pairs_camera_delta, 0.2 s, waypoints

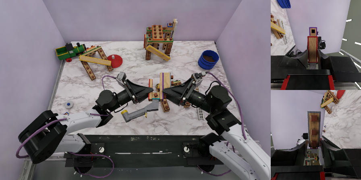R 135 9 654, -81 -47 34, 16 39 91, 49. L 63 2 670, 86 -51 9, -14 -40 -90, 31. Camera 848, 0 -48 -88

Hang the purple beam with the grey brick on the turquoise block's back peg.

R: position x=+16 y=+7 z=-4 rotation rx=+0.0 ry=-0.2 rz=-0.5 grip=+1 | L: position x=+0 y=-1 z=-1 rotation rx=+0.1 ry=-0.1 rz=+0.3 grip=-31
